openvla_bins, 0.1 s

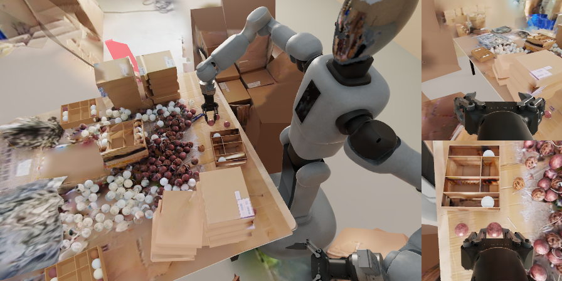R 2 -100 1439, 7 82 57, -99 14 -8, 37. L 211 360 736, -79 24 57, 21 -77 61, 102. Camera 1138, -1 -61 -80

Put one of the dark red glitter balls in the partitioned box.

134 133 115 128 127 130 74 128 128 128 128 128 128 255
